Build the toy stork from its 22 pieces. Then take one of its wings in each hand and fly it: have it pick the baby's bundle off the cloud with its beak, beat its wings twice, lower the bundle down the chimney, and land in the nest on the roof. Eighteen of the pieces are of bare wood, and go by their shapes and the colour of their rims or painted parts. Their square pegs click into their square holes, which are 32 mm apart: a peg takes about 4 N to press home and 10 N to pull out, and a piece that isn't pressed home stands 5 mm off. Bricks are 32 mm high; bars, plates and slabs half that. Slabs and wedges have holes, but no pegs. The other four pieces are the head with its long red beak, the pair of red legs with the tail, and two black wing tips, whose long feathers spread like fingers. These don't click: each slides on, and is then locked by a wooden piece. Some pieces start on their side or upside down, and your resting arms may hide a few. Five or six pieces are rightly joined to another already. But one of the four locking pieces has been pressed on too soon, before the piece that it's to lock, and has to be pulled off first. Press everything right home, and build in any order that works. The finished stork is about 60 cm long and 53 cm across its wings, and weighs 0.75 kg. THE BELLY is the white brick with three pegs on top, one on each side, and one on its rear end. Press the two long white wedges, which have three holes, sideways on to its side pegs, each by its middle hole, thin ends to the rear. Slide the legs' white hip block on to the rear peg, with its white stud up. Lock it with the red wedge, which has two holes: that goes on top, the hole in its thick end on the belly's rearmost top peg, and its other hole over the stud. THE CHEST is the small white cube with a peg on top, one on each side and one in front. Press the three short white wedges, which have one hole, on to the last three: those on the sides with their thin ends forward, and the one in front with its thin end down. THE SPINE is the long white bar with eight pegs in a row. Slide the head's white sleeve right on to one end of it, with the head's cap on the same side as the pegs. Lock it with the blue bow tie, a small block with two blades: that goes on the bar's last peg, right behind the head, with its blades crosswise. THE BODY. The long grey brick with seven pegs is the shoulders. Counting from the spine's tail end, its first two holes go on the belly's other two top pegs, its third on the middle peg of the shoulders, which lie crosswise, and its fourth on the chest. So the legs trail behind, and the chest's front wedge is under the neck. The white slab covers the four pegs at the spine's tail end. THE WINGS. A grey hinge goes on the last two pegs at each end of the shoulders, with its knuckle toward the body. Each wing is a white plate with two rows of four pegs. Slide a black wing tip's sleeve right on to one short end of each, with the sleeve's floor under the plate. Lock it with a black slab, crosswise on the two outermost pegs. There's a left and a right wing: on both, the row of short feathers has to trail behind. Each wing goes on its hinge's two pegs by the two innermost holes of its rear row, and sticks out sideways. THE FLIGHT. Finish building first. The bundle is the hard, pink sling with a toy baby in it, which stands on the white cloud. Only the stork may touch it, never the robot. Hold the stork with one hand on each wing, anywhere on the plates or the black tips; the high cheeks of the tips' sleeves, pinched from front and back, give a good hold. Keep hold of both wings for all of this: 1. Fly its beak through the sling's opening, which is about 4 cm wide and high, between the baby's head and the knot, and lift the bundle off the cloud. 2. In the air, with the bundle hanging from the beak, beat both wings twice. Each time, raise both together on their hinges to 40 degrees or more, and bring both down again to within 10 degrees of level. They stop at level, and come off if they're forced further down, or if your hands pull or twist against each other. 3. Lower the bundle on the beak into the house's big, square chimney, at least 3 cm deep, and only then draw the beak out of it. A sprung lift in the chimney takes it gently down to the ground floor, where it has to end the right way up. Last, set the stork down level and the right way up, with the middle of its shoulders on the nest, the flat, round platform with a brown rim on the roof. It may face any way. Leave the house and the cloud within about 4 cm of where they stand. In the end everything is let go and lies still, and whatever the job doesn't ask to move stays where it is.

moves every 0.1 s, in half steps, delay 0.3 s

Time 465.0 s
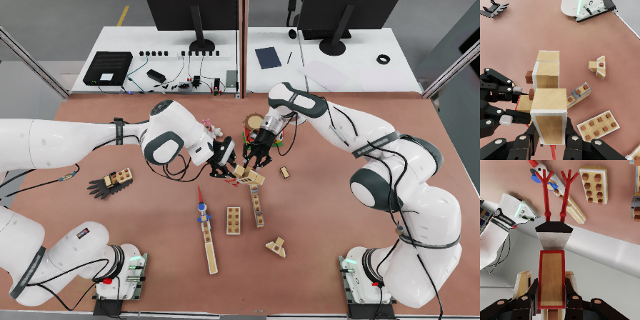C564 R505691335452530418584542466032e595618304 L495681329554582481460505408032e355598291

R502498496 L508498510506500496490
R502498496 L506500508
R502498496 L504500506
R502500496 L502502502
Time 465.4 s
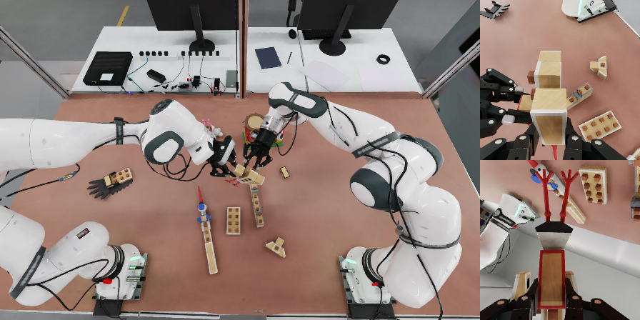C564 R506691335452530418584542466032e595618304 L495681330555582482460506409032e356598291

R502500496
R502502496
R502502496
R502504496
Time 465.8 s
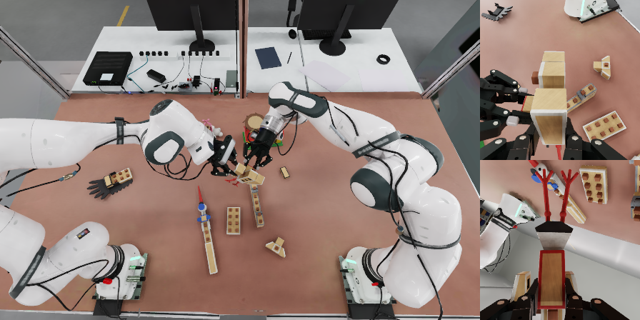C564 R506691335451530418584542466032e595618304 L496680331555582483460509409032e356598291

hold
hold
hold
hold
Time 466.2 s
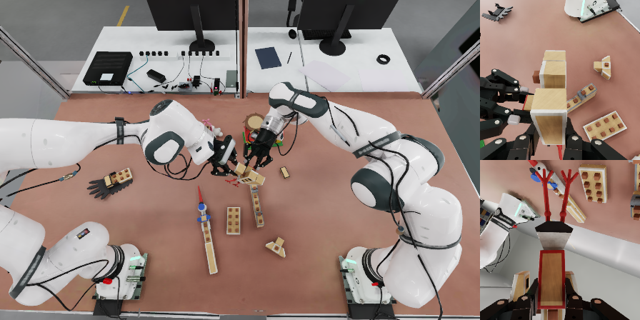C564 R506691335451530418584542466032e595617303 L496680331556581484460509409032e356598291

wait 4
L506504498502500498490
L510508496504500496490
L510508496
L508508494
L506504498
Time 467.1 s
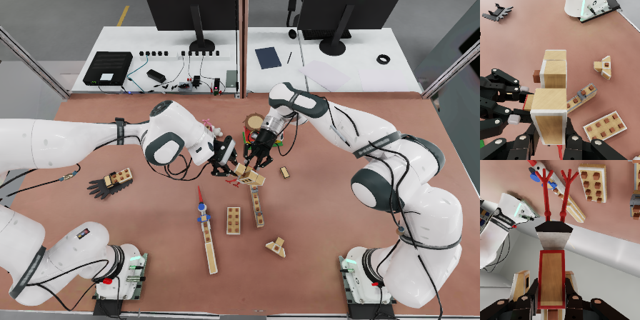C564 R506691334452530418584542466032e595617303 L496681331556581484460509409032e356598291

L506502500
L504502500
L504500500
hold
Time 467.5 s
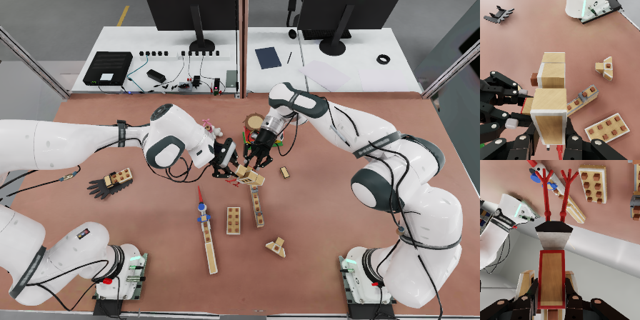C564 R506691334451530418584542465032e595617303 L497682330557581485460511409032e356598291

L504500502
hold
hold
hold
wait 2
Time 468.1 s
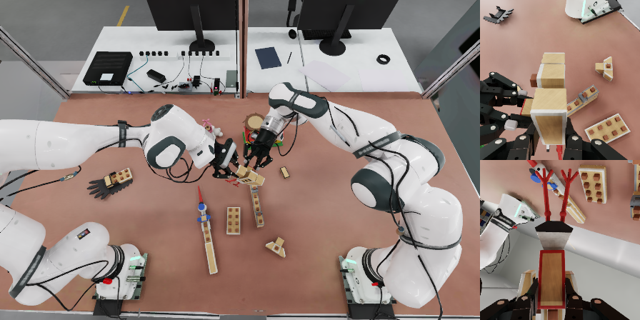C564 R506691334451530418584542465032e595617303 L497682330557581485460511409032e356598291

L502498502
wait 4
L500502500
L502502500
hold
hold
L502502500
L502504500
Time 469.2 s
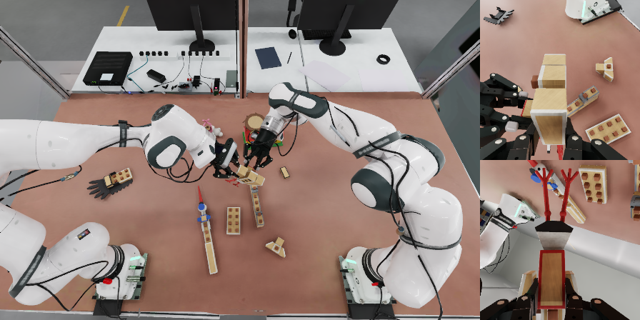C564 R506691334451530418584542466032e595617303 L498682330557581485460511409032e357598292

L506506498
L510506498
L512508496
L514508496
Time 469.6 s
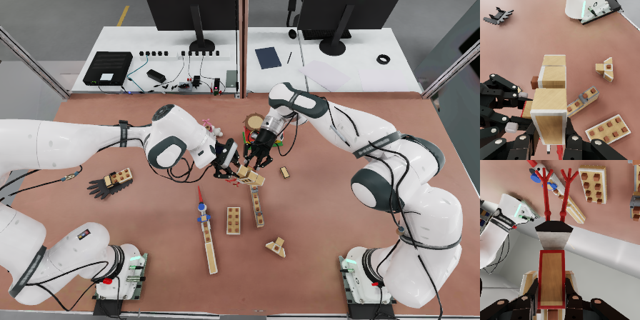C564 R506691334452530418584542466032e595617303 L498682330557581485460511409032e357598292

L512508498
L508506498
R496494502 L506502500
R496494502 L504502500
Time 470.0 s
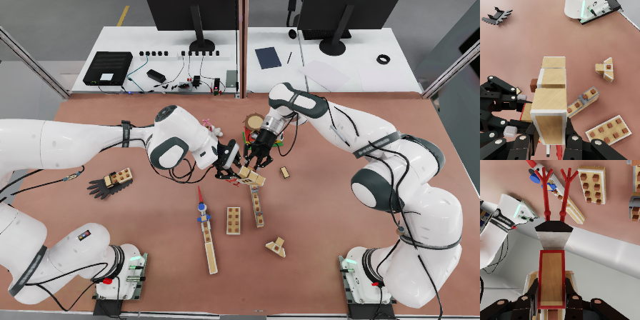C564 R506691334452530418584542466032e595617303 L500683329557581484459511409032e358598292

R494494502 L504502500
R494494502 L504502500
R494494502 L504502500
R494494502 L504500500
R494494502
R494494500
R494494500
